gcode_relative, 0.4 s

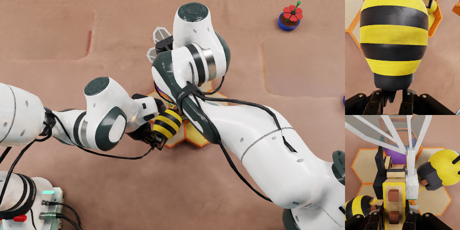R 339 -11 192, -1 3 -100, 51 -86 -3, 32. L 155 86 109, -20 -38 -91, -41 -81 43, 26. Camera -89 19 1042, 36 1 -93, 0 -100 -2

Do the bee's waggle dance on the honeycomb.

T1 G91 G1 X-0.7 Y0.2 Z0.0 A0.0 B0.0 C0.0 S0.0
T2 G91 G1 X-0.6 Y-0.1 Z0.3 A0.0 B0.0 C0.0 S26.2
